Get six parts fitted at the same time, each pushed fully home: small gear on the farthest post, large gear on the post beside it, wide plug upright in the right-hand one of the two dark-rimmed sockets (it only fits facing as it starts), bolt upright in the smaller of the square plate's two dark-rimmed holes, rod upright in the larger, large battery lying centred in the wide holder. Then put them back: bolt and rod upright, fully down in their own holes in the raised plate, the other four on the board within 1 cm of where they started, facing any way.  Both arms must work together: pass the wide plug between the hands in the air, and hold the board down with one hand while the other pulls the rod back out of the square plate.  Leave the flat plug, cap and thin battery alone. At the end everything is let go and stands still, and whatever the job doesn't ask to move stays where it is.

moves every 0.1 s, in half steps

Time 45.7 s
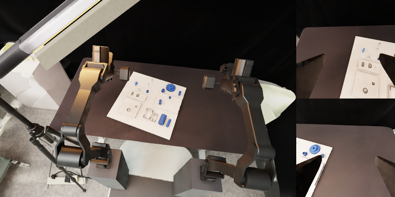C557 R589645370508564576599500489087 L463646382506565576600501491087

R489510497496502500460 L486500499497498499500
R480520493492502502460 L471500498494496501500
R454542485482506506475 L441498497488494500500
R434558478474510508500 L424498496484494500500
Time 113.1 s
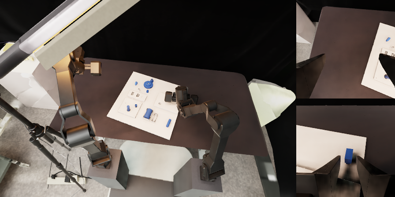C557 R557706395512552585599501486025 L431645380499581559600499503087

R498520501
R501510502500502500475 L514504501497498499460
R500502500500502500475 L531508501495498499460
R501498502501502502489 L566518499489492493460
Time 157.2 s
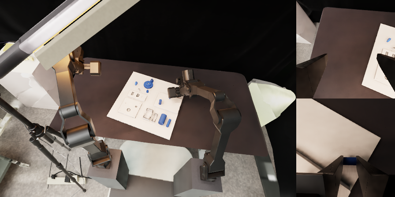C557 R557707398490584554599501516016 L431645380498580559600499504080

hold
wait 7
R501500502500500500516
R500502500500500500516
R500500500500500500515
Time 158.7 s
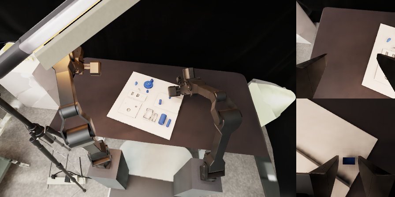C557 R557703398490584553599501516031 L431645380498580559600499504080

R468416516503500501500
R433434536506498503500
R408462553509498504500
R389492564511498503500
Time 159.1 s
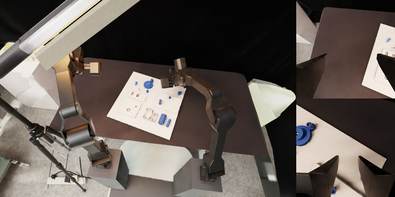C557 R543692407488581557598502518031 L431645380498580559600499503080

R385502569511498503500
R385510569511498503500
R388506567511498503500
R411510554508498502500
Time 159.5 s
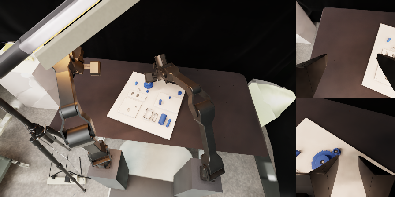C557 R520695420486577563598501520031 L431645380498580559600499503080

R429516541505498501500
R463520524
R485524511
R497518502
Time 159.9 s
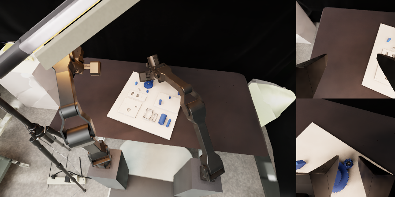C557 R513699424486576564598501521031 L431645380498580559600499503080

R501508502
hold
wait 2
R500508500
R498518501
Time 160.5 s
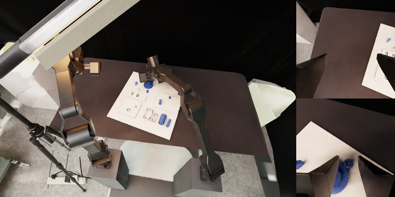C557 R513701424486576564598501520031 L431645380498580559600499503080

R500530500
R501536502
R501530502
R500520500
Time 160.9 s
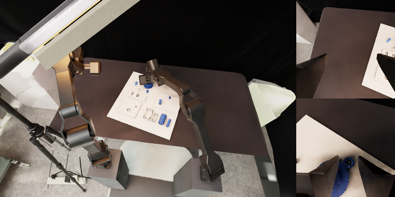C557 R513707425486576564598501520031 L431645380498580559600499503080

R502510499500502500470
R500502500502502499470
R500502500500500500484
R499502498500500500489
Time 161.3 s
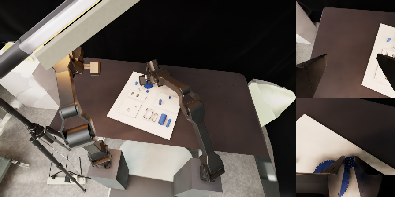C557 R514707425487575564598501519012 L431645380498580559600499503080

R500500500500500500489
R503500501500500500489
R500490500
R502478499
R501468497
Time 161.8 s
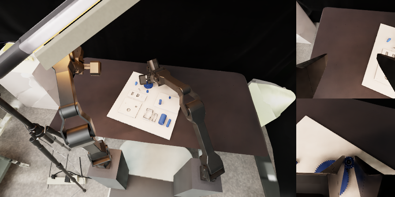C557 R514706424486576564598501519012 L431645380498580559600499503080

R500460500
R507466492
R512472484500496500490
R534488459500490500490
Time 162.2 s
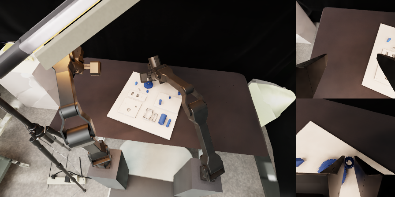C557 R516698422485576564598501521012 L431645380498580559600499503080

R555500439499486498490
R564508426499484498490
R564506424502484499490
R551516441502488499490
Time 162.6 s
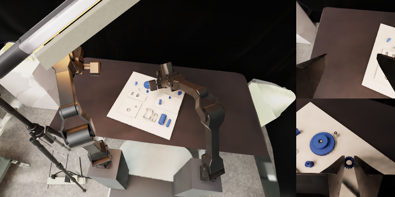C557 R528699408479576562595501531012 L431645380498580559600499503080

R536524458500490500490
R517536481
R503544494
R498534501
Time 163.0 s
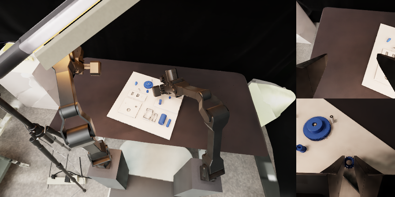C557 R532705404476576561594502534012 L431645380498580559600499503080

R497522499
R500510500
hold
hold
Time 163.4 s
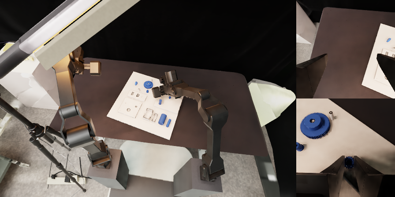C557 R531707404476575561594502534012 L431645380498580560600499503080

hold
R500500500500500500515
R500502500500500500515
R500500500500500500514
hold
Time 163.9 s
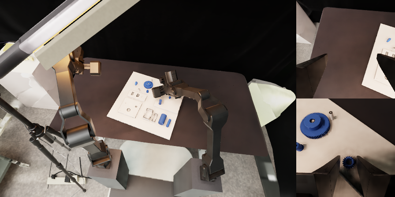C557 R531707404476575561594502534025 L431645380498580560600499503080

R498480501
R497468502
R471456514497496499518
R446454527495492496518
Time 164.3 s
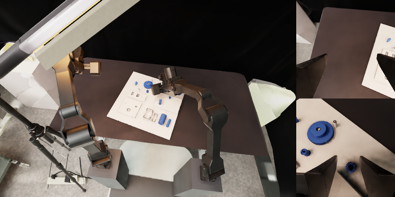C557 R528701407476576560593502536041 L431645380498580560600499503080

R417462541493488495508
R401472548490486494500
R415486540491488496500
R435496531491492496500
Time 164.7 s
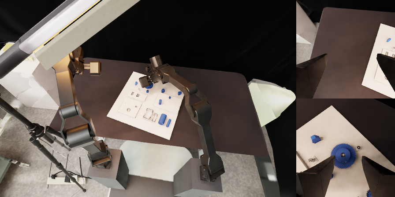C557 R512697414474580554590501543043 L431645380498580560600499503080

R465508520496496498500
R486522508
R497518502
R498508501
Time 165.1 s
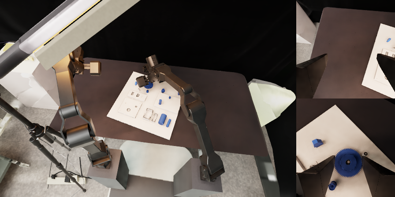C557 R507700417474582551590501544043 L431645380498580560600499503080

hold
hold
hold
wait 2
R502512499
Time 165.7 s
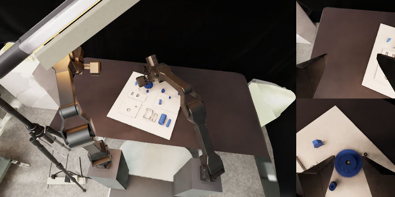C557 R507700417474582551590501544043 L431645380498580560600499503080

R500522500
R497532499498498501500
R500534500
R500528500
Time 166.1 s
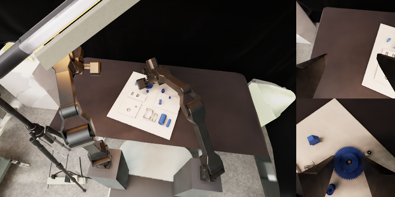C557 R507706417473582551589501545043 L431645380498580560600499503080

R500520500
R498508501500500500460
R499504498499500498460
R500500500502500499470
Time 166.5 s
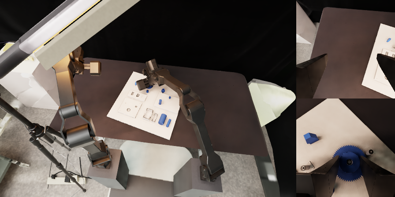C557 R507707417473582551589501545029 L431645380498580560600499503080

R500500500500500500472
R499502498500500500472
R500500500500500500473
hold
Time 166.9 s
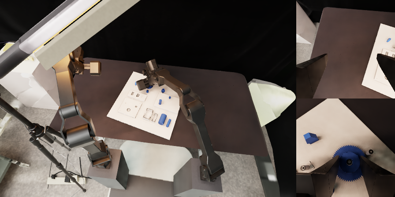C557 R507707417473582551589501545029 L431645380498580560600499503080

hold
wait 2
R500488500
R502476499
R500460500
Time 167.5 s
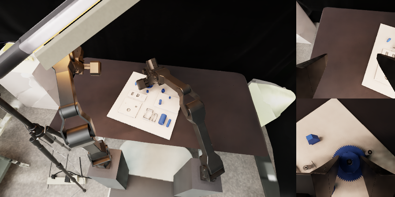C557 R507706417474582551589501545029 L431645380498580560600499503080

R499452498
R517458497500502500490
R536472495500506500490
R577492490500514500490
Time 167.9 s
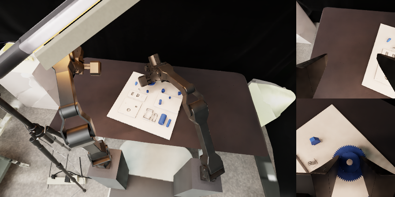C557 R512698416475582551591501542029 L431645380498580560600499503080

R610498487500520500490
R630504485500522500490
R630500485500522500490
R603510487500518500490
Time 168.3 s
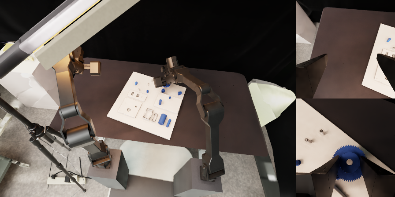C557 R537698413483582554596501528029 L431645380498580560600499503080

R577518490500514500490
R538536494500506500490
R513550499
R500542500
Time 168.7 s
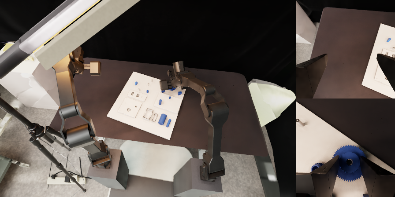C557 R545705411486582555597501524029 L431645380498580560600499503080

R498528501
R501510502
hold
hold
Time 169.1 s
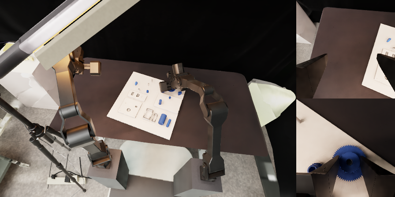C557 R544707411486582555597501524029 L431645380498580560600499503080

hold
R500500500500500500514
R500500500500500500514
R497500499500500500513
hold
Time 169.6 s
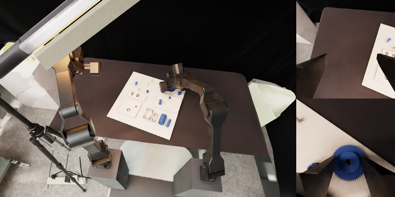C557 R545708411486582555597501524041 L431645380498580560600499503080

R501486497
R500472493
R498450464506496503540
R496436438509494504540
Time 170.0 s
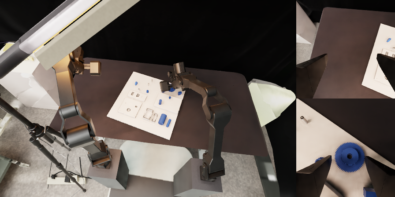C557 R544701407484581556597501525065 L431645380498580560600499503080

R495430411512492505525
R493422400512490505500
R496420396514490504500
R495418399514490504500
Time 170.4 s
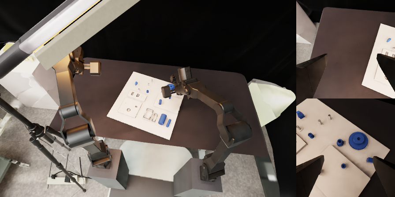C557 R543687390479576561595502531079 L431645380498580560600499503080

R496420396514490504500
R496422396512488505500
R497428407512490505500
R496436417510492506500
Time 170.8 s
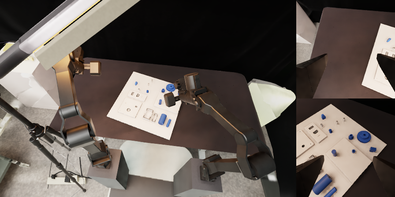C557 R542669368471569566592502539079 L431645380498580560600499503080

R495456436509494504500
R498470453505496501500
R501496474
R500510488
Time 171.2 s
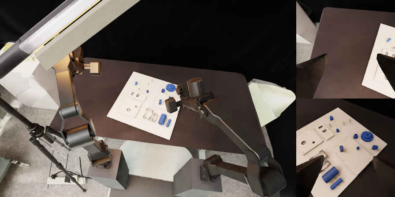C557 R541665360468566568591501542079 L431645380498580559600499503080

R501512497
hold
hold
hold
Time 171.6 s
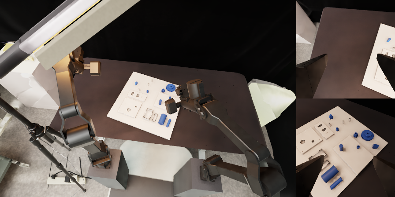C557 R541666360468566568591501542079 L431645380498580559600499503080

hold
hold
hold
hold
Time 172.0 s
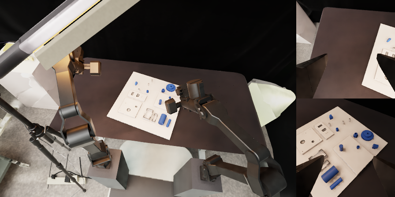C557 R541666360468566568591501541079 L431645380498580559600499503080

hold
hold
hold
hold
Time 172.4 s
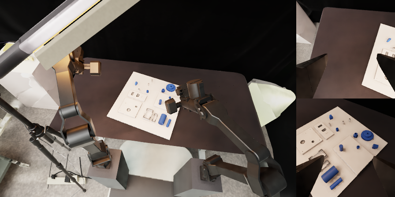C557 R541666360468566568591501541079 L431645380498580559600499503080

hold
hold
hold
hold
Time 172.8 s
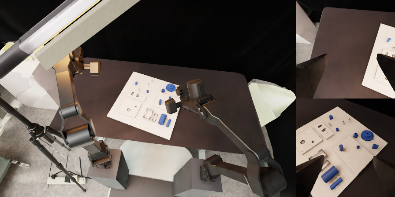C557 R541666360468566568591501541079 L431645380498580559600499503080

done
